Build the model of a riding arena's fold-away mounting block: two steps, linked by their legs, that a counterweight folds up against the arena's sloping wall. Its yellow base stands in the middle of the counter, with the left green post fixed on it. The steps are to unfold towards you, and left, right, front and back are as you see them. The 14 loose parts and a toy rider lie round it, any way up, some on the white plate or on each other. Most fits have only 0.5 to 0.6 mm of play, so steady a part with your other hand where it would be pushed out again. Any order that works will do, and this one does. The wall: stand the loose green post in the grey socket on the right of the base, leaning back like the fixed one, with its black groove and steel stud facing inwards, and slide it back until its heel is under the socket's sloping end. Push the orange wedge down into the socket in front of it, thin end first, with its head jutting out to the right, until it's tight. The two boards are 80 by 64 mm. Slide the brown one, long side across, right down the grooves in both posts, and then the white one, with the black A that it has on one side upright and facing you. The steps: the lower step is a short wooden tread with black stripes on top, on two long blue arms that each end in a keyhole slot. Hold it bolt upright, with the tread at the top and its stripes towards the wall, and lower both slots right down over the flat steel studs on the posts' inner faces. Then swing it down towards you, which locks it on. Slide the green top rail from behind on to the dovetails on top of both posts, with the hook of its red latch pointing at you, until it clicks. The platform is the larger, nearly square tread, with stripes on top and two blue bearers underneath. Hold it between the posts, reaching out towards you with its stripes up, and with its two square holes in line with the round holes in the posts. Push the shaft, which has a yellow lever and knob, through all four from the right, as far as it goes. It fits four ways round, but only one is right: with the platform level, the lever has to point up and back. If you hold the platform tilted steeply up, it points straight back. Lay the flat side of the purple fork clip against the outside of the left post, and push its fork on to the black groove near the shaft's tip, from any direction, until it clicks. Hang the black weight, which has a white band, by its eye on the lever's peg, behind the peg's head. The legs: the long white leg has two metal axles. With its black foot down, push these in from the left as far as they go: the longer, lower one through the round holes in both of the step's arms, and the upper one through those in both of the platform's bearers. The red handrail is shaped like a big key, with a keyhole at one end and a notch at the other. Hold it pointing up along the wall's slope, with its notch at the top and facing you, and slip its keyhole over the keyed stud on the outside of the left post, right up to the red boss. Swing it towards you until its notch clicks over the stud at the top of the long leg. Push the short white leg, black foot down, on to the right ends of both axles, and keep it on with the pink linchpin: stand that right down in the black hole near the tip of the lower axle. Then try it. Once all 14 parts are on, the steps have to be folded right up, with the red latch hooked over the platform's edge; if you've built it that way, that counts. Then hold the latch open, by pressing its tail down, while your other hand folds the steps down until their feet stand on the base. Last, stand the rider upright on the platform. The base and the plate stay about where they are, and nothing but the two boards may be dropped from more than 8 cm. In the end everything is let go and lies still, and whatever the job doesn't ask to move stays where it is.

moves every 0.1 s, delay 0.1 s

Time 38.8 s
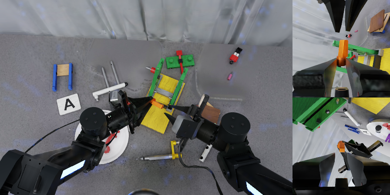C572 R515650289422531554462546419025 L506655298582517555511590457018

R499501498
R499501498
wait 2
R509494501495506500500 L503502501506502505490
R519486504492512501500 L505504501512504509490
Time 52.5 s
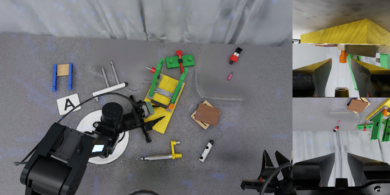C572 R570625260505560580400502505038 L515681296589531533464504593036

R496507521485486489540 L476470519497488502500
R494511525482483487525 L469467521494485503500
R491518531479478485513 L462462519493483504500
R490523533477475485500 L456459517492481504500
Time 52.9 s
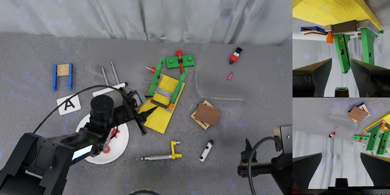C572 R568629270502575567403517483082 L505666303582534546450504586036

R490531535476472485500 L451459510491479504500
R488537535476471486500 L448460505491478504500
R486545532477469488500 L446463496491478504500
R485550530477468489500 L444465491491477504500
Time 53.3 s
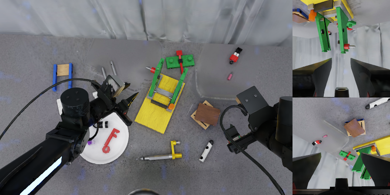C572 R563642284498591542420524445082 L486647305566541563429507570036

R485555525477469491500 L443469483491477504500
R484558521478470493500 L444471478491477504500
R486556512480473495500 L444476470491477503500
R487552507482475497500 L445479465492477503500
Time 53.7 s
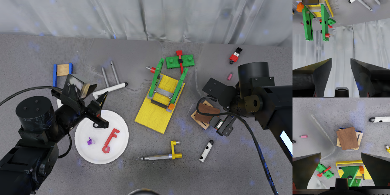C572 R557665294498599514451511414082 L463632295542549576411508544036

R490545502485480498500 L446485459492477503500
R491540500488484499500 L448488455492477503500
R494532497492491500500 L451493451492477503500
R497526495495496500500 L453497448492477503500
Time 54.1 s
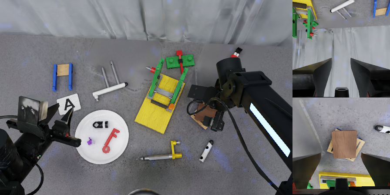C572 R555678295499600503466502406082 L447626280521555581402507521036

R498515496 L459503449493479503500
R498509496 L464505451494480503500
R498505495 L471507458495483502500
R498504495 L476507463495485502500
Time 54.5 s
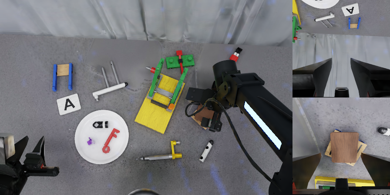C572 R555680296499600503467502406082 L435625262500559581400504497036

R498504494 L482506471496488501500
R498505494 L485506476497490501500
R498504495 L490504487498494501500
R498502496 L495502494499496500500
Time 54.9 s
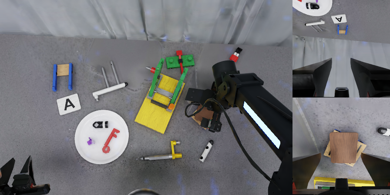C572 R555681295500600501467501406082 L430627253491562578401503486036

R499501498 L497500498
L497500499
L498500499
L498500499
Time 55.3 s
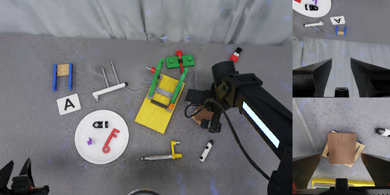C572 R555682294499600500467500406082 L430628253490562578401503485036

hold
hold
hold
R500505500
R500510500
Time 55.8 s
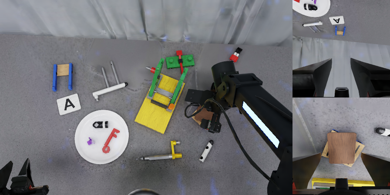C572 R555682294499600500467500406082 L429627252489562578401503484036

R500512500
R500509501
R500506502
R500506502
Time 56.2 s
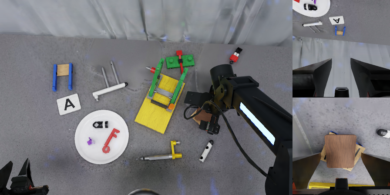C572 R555686294499600499467499406082 L429627252489562578401503484036

R500507502
R500508502
R500506502
R500503501
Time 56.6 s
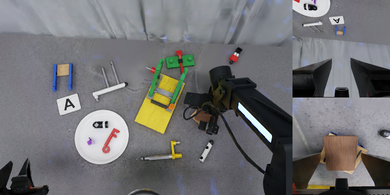C572 R555688294499600499467499406082 L429627252489562578401503484036

hold
hold
hold
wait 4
R500500501501500500460
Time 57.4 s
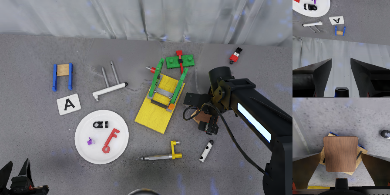C572 R555689294499600500467499406082 L429627252489562578401503484036

R500500501501500500460
R500500501500500500460
R500499500500500500460
R500500500500500500460
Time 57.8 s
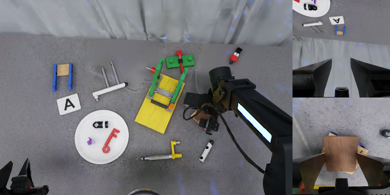C572 R555689294499600501467500406063 L429627252489562578401503484036

R500500499500500500460
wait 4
R500487500
R500475500
R499464508505498497490
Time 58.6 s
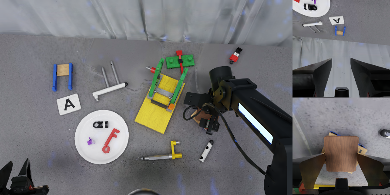C572 R555684294499600501467501406063 L429627252489562578401503484036

R497460515510497495490
R493454525518496491490
R492450533523496488490
R489448539528497487490
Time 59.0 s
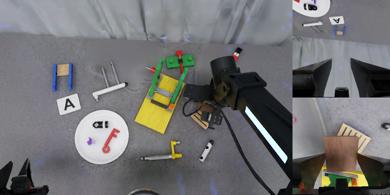C572 R552667302506598521473522406063 L429627252489562578401503484036

R487448540530498487490
R482449541532500488490
R479449542533502488490
R472456541534504489490
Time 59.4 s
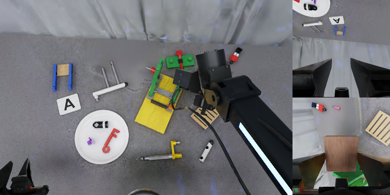C572 R543648318519577560483563424063 L429627252489562578401503484036

R468460540535506490490
R464476534532508493490
R465489528529509494490
R470502518523509496490
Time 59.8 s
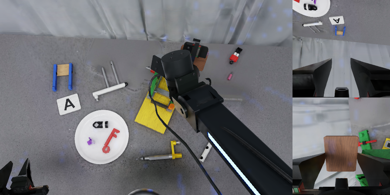C572 R530642328528553580487585449063 L429627252489562578401503484036

R475506512519508498490
R486508505513506499490
R494509500508505501490
R500504499505504501490
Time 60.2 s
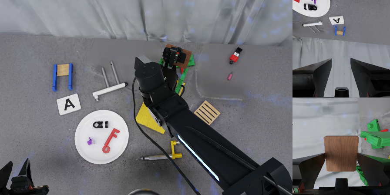C572 R523647330534540585487592462063 L429627252489562578401503484036

R501499500504503501490
R501497501503502501490
R501497501503502501490
R501497501503502501490
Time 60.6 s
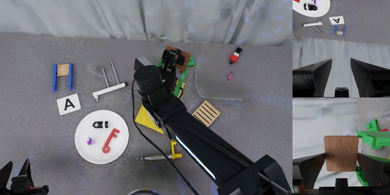C572 R523648330535539585486592464063 L429627252489562578401503484036

R501497501503502501490
hold
hold
hold
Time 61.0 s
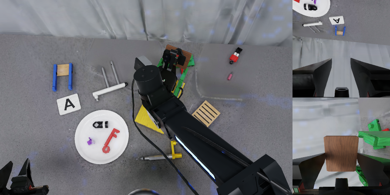C572 R523647330536537586485593466063 L429627252489562578401503484036

hold
R499503499499500500490
R498506498498500500490
R499505498
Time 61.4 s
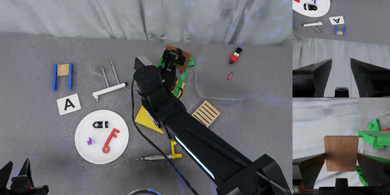C572 R523648329536538585485593465063 L429627252489562578401503484036

R499504499
R499504499
R499506498
R499506498
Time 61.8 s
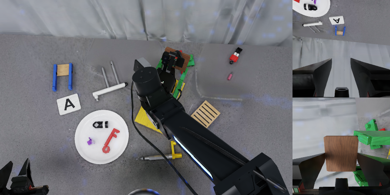C572 R522650329536539585485592464063 L429627252489562578401503484036

R499506498
R498507498
R499504498
R499503498
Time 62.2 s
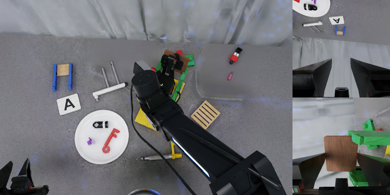C572 R522652328536539585485592464063 L429627252489562578401503484036

R499503499
R499504499
R499506498
R499507498
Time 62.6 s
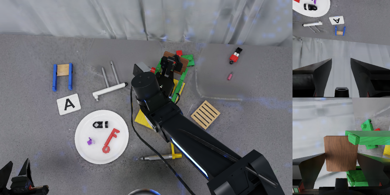C572 R522654327536539585485592464063 L429627252489562578401503484036

R499507498
R499506498
R499506498
R499507497
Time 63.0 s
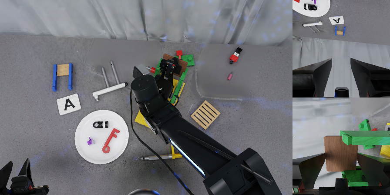C572 R521656327536538585485592465063 L429627252489562578401503484036

R499507497
R498507498
R498507498
R499506498
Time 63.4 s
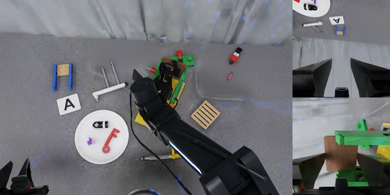C572 R521658326536538585485592465063 L429627252489562578401503484036

R499505498
R499502499
hold
hold
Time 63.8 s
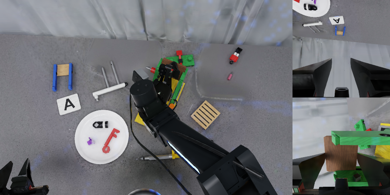C572 R521659325536538585485592465063 L429627252489562578401503484036

R499501500499500500519
R500501500500500500519
R500501500500500500516
hold
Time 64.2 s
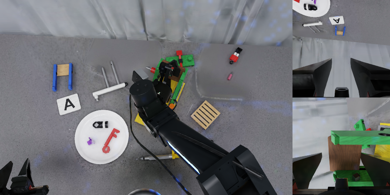C572 R521660325536538585485592465080 L429627252489562578401503484036

hold
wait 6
R497497494
R495495490
R494494488
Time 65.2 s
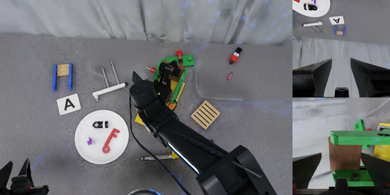C572 R520659324536538585485592465080 L429627252489562578401503484036

R496495490
R497497491
R497497491
R497497491
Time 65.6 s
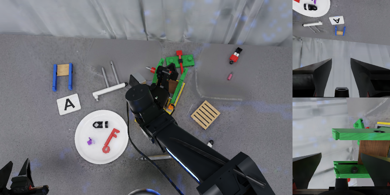C572 R518658321536538585485592465080 L429627252489562578401503484036

R498497492
R498497492
R498498494
R499499497
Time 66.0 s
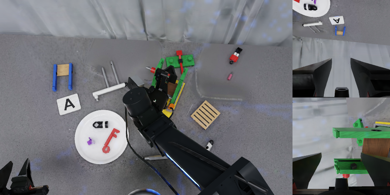C572 R517657318536538585485592465080 L429627252489562578401503484036

hold
hold
hold
hold
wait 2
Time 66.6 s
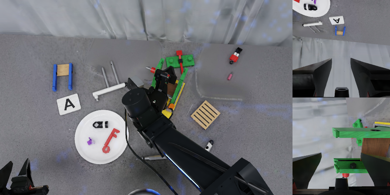C572 R518657318536538585485592465080 L429627252489562578401503484036

hold
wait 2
R495495488 L499498507497496494540
R489490476 L499496514494492488540
R500490477497502502500 L499494523491486482533
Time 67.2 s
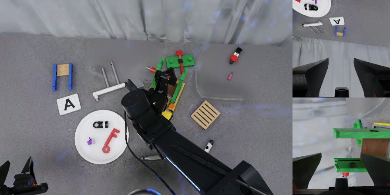C572 R516655314536538585485592465080 L429627255490566574403508479069

R514495482494505503500 L499495528489482478514
R544506491487510505500 L498502535487476475505
R560515495482511508500 L498507540485472474500
R567522487478512512500 L498515544484470475500
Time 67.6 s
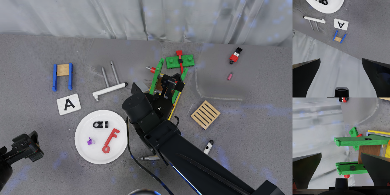C572 R529654310542551575476586455080 L428627268494580560418530451083

R563525477476511516500 L497522545484468476500
R550526460474509522500 L497533544483466479500
R542524450473508526500 L499539544482465481500
R526517440476508531500 L500548541482465483500
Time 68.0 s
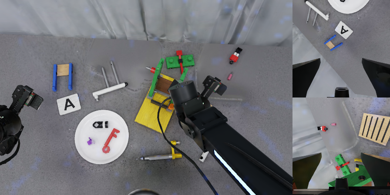C572 R551662299535580549451561438080 L427638287497592540455535418083

R514511435479508535500 L500554537481464486500
R501496435487509538500 L500561531481464489500
R494484437494511539500 L501564526481465491500
R493468448506515535500 L501563516483469494500
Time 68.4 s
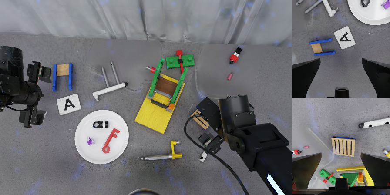C572 R557660275501595531424521439080 L427660301500598519499519402083

R496459458513519531500 L502560510484472496500
R505454473520524522500 L501551504487477498500
R512454482523526516500 L501546500488481500500
R518457488523526510500 L500536497492489501500
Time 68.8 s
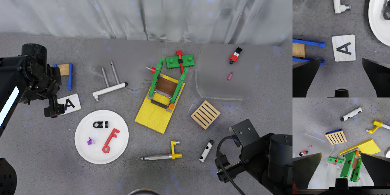C572 R559643262486583554406506467080 L428679306501600505529504404083

R521459492523525507500 L499530495495495501500
R521466494519522505500 L498518495497498501500
R519470495517519504500 L498511495497499501500
R515477496513515503500 L498507494497500501500
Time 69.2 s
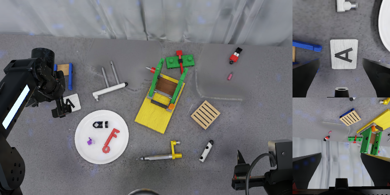C572 R567630260499566575400503496080 L428685306501600503533503406083

R513480497511512502500 L498507494497500501500
R508488498506507501500 L498507494496500501500
R503493500503503500500 L498506494496500501500
R501496500 L498504494497500501500
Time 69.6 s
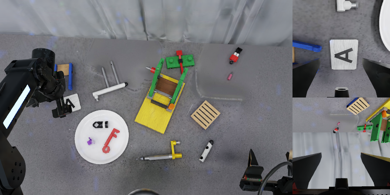C572 R570626259506560580400500507080 L428686305501600502533501405083

R500497500 L498501497
R500496501 L499501498
R500496501
R500497500
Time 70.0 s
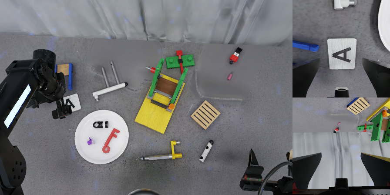C572 R570626259506560580400500507080 L428686305500600501533500405083

R500498500
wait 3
L500503500
L499506500
L499508500
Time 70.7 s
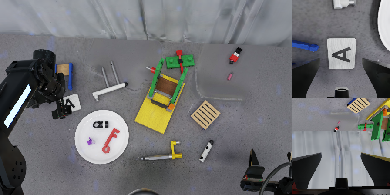C572 R570625259506559580400501507080 L428687304500600500533500406083

L499508501
L500508501
L500508501501499500500
L500508501
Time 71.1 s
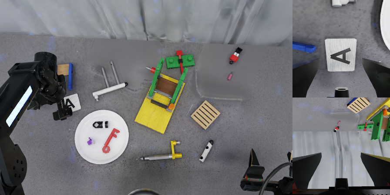C572 R570625259506559580400501507080 L428690304500600500533500406083

L500508502
L500508502
L500508502
L500508502
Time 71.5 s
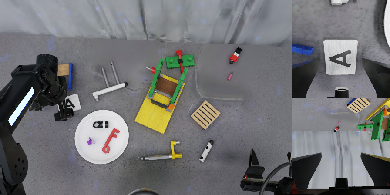C572 R570625259506559580400501507080 L428693304500600500533500406083

L500507502
L500504501
L500502501
L500500500
